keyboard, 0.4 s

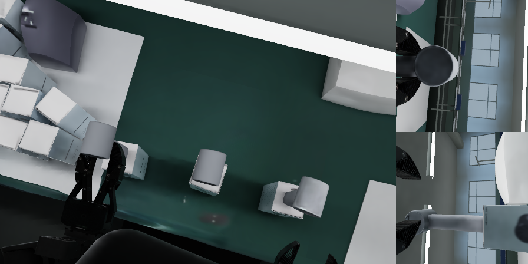R 219 685 -86, 36 -21 91, -93 0 37, 63. L -179 662 112, 19 -2 98, 98 -7 -19, 31. Camera 964, 0 98 21, 100 0 0

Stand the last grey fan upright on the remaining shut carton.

L> a1 f7 s3 q1 j4 x31
